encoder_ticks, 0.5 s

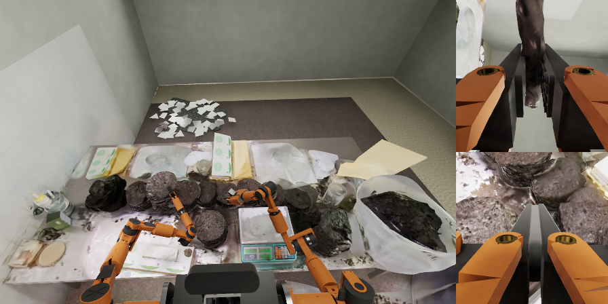R joints 147 -93 -112 -81 35 95 -13, 561 -2 393, 42 49 -76, 76 -65 0, 0. L joints -139 -76 -149 -72 18 109 129, 661 355 359, 85 52 -1, -3 7 100, 9. Camera -60 -20 1447, 69 0 -73, -3 -100 -3
3717,991,769,1123,2444,3127,1900,0,466,1182,347,1224,2251,3289,3515,9

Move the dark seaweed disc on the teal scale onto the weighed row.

3711,989,764,1118,2442,3125,1900,0,552,1264,532,1501,2408,3091,3209,8
